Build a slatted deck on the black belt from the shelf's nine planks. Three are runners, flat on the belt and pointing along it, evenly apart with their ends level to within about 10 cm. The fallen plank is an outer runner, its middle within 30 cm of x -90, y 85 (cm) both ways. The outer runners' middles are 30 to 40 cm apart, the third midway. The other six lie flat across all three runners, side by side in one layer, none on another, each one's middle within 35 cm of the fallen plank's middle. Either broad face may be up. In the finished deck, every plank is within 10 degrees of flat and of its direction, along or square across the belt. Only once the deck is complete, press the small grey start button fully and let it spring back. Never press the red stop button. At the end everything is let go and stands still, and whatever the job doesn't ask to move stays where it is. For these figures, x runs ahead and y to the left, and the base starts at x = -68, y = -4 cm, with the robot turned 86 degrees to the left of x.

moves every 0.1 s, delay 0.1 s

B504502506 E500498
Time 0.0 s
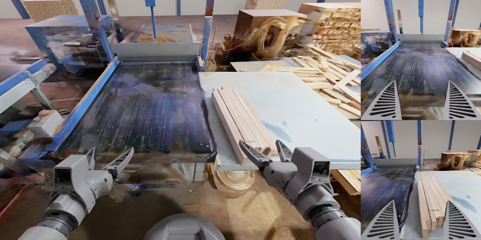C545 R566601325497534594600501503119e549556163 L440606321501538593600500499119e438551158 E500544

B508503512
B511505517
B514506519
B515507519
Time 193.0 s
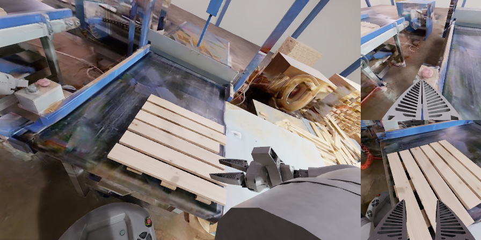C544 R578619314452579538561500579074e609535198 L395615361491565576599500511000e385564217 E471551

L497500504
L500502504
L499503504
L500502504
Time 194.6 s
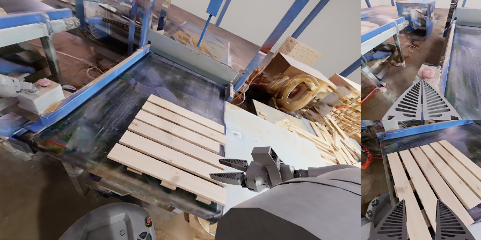C544 R578619314452579538561500579074e609535198 L394620364491564576599500512000e385563218 E471551

L500500500
hold
hold
hold
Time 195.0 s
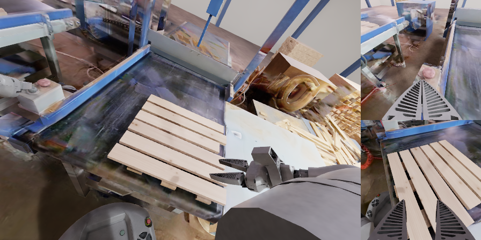C544 R578619314452579538561500579074e609535198 L394620364491564576599500512000e385563218 E471551

L501503498
L501504497
L501491498
L501478501
L501464493
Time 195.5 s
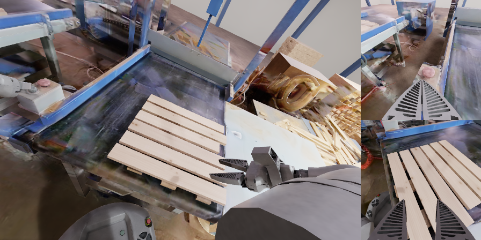C544 R578619314452579538561500579074e609535198 L394619363492565575599499512000e385563218 E471551

L502457484
L502476487
L502497494e498494495
L502502498e498496496
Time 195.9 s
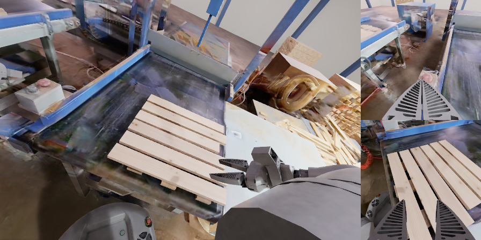C544 R578619314452579538561500579074e609535198 L394606360491564576599499512000e383560216 E471551

hold
hold
hold
hold
hold
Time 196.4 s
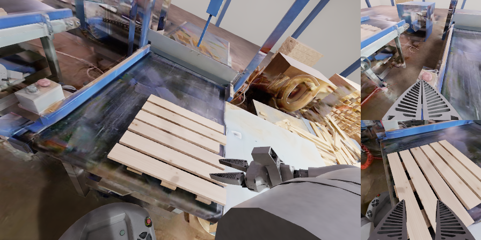C544 R578619314452579538561500579074e609535198 L394606359491565576599500511000e383559216 E471551

hold
hold
hold
hold
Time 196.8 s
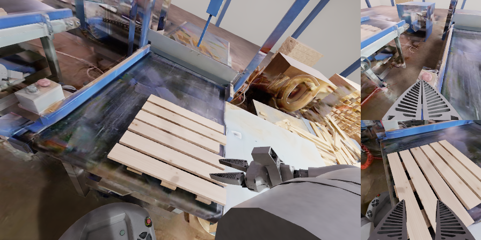C544 R578619314452579538561500579074e609535198 L394606359491565576599500511000e383559216 E471551

hold
hold
hold
hold
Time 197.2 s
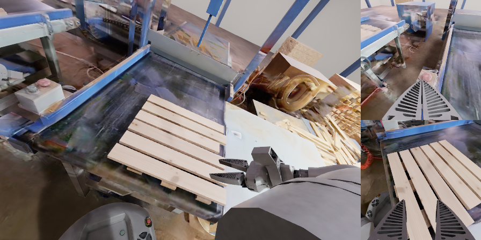C544 R578619314452579538561500579074e609535198 L394606359491565576599500511000e383559216 E471551

hold
hold
hold
hold
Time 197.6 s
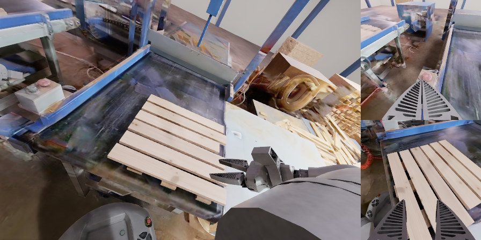C544 R578619314452579538561500579074e609535198 L394606359491565576599500511000e383559216 E471551

done
